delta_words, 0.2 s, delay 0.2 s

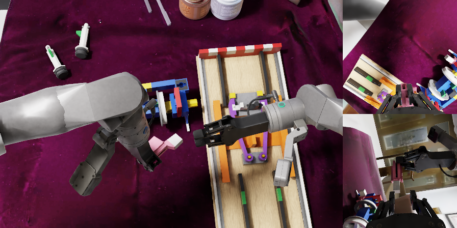R 57 875 240, -97 8 -23, -12 -98 16, 28. L -52 883 192, 10 98 -15, -70 18 69, 11. Camera 1113, 0 95 32, 100 0 0

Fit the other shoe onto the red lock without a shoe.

R tipaway 0 close 1 L right 9 up 9 near 3 cw 2 tipright 1 close 11
